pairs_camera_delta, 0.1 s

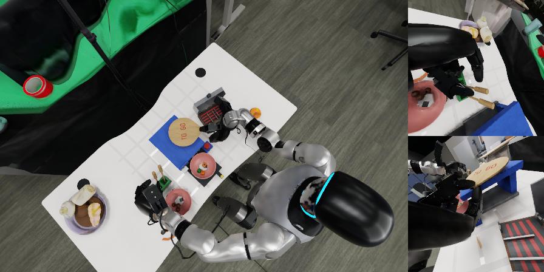R -14 -27 839, -99 15 -8, -5 23 97, 2, tips -8 83 124, 3 95 122, -44 51 62. L -204 187 777, 16 -67 73, 98 16 -6, 24, tips -15 -71 126, -13 -104 124, -52 -48 59. Camera 950, 0 -24 -97

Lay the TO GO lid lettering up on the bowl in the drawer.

R: position x=-2 y=+5 z=-2 rotation rx=-0.8 ry=-0.7 rz=-0.4 grip=-2 thumb thumb_x=+0 thumb_y=-1 thumb_z=+0 index index_x=+0 index_y=+1 index_z=+0 | L: position x=+1 y=+1 z=+2 rotation rx=-0.8 ry=+0.1 rz=+0.3 grip=+8 thumb thumb_x=+0 thumb_y=+1 thumb_z=+0 index index_x=+0 index_y=+0 index_z=+0
